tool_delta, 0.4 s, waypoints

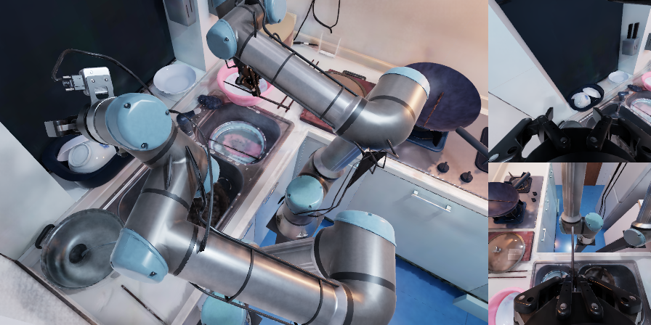R 36 722 758, 27 95 -17, -53 0 -85, 5. L -328 502 439, -63 59 51, 77 36 53, 88. Camera 1315, 0 83 56, 100 0 0

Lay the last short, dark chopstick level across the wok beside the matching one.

R494347487484500550495 L500500500
